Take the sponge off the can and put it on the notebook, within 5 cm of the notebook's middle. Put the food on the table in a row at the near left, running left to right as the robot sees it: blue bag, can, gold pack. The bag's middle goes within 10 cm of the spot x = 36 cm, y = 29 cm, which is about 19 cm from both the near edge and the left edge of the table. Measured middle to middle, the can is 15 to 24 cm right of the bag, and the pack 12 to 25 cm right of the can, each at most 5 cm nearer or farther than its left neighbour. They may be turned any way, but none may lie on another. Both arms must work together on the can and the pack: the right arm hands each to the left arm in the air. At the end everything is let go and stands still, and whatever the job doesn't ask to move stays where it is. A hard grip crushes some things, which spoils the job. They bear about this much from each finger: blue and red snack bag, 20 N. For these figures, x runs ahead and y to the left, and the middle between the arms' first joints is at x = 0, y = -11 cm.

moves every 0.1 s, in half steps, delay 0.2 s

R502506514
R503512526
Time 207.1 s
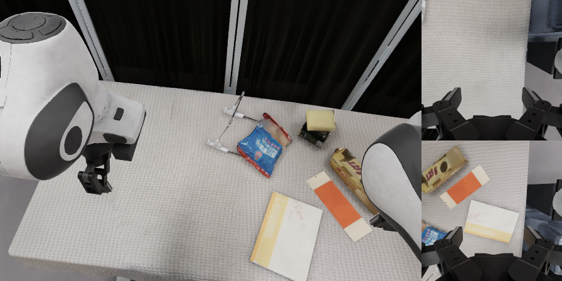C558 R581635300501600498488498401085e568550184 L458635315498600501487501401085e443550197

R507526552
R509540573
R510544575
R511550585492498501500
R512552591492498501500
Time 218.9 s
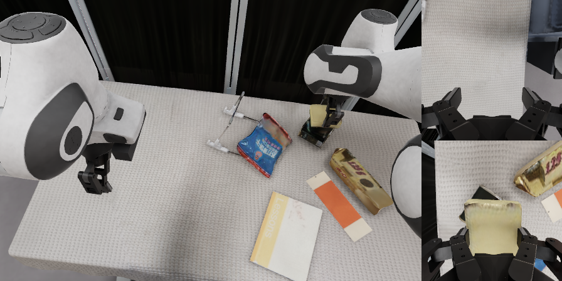C558 R590678381500600500491500400059e578564275 L458635315498600501487501401085e443550197

R503506506
R503504508
R503504508
R503504508
R503504508
R503504508
R503504508
R503504508
R503502508
R503500508
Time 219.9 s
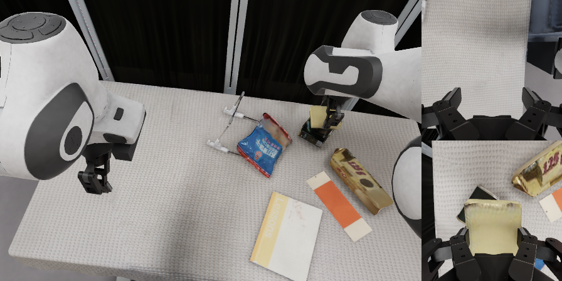C558 R590679381500600500491500400059e578564274 L458635315498600501487501401085e443550197

R503500508
R503500506
hold
hold
hold
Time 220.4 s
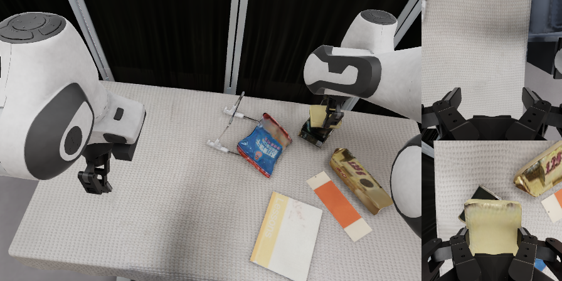C558 R590679382500600500491500400059e578564275 L458635315498600501487501401085e443550197

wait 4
R494500487500496500490
R489502475500492500490
R479506446500484500490
R472510419498478500490
R473506415498478500490
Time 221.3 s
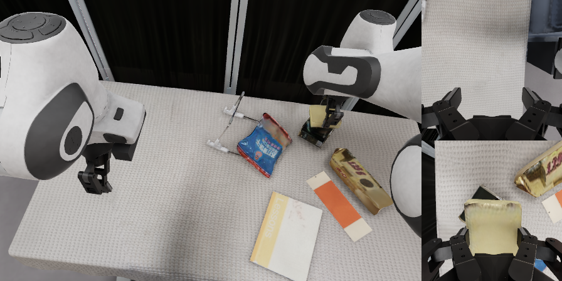C558 R589680382500600500493500400059e578564274 L458635315498600501487501401085e443550197

R471500401500476502490
R470494393500474502490
R469496383500470500490
R466496375500468500490
R466498373500468500490
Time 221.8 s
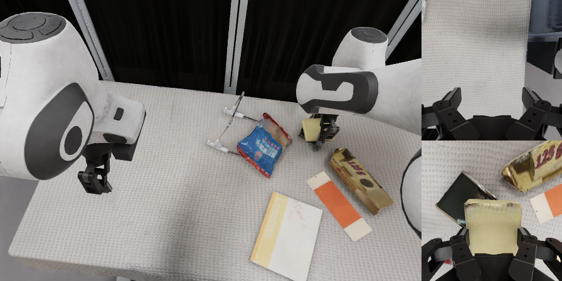C558 R584683370500600499506499400059e577559269 L458635315498600501487501401085e443550197

R466500373500468500490
R468500375502468500490
R470500375502468500490
R470500375502468500490
R472500375500468500490
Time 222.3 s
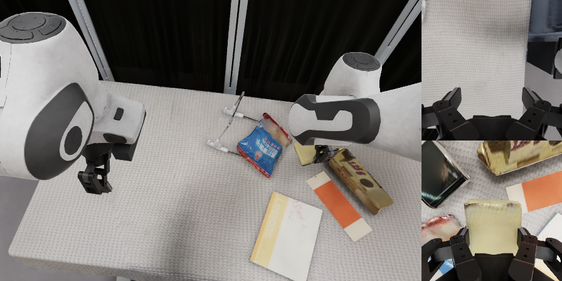C558 R576685352500600500524500403059e575552259 L458635315498600501487501401085e443550197

R472500375500470500490
R472502377502470500490
R470502379502470500490
R470502377502470500490
R468502377502470500490
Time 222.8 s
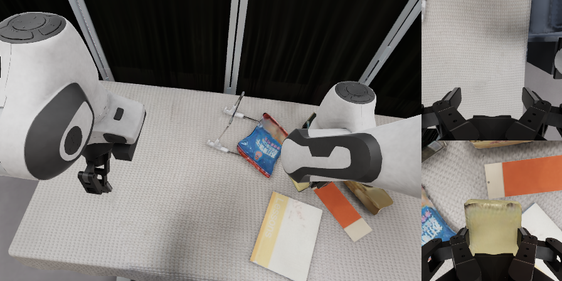C558 R570688335500600499541499409059e573547249 L458635315498600501487501401085e443550197

R468506379502468502490
R469512381502468502490
R469516385500470502490
R470524395500474502490
R476530408500478502490
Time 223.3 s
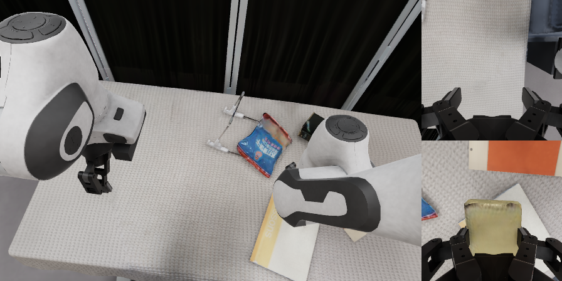C558 R564691317501600499558499419059e570545240 L458635315498600501487501401085e443550197

R480530424501482504490
R488526437501486504490
R494526450501490504490
R495526460500492502490
R496526466500494502490
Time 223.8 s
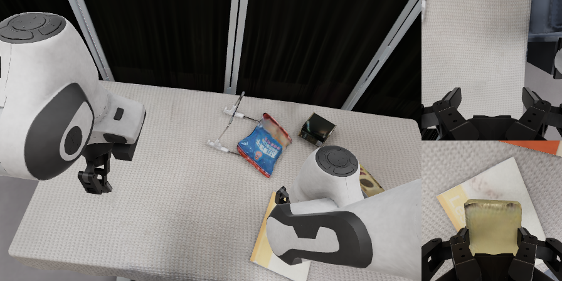C558 R560696307501600500567499426059e569544239 L458635315498600501487501401085e443550197

R496528470
R498530472498494502490
R501526474
R501526476
R503528477
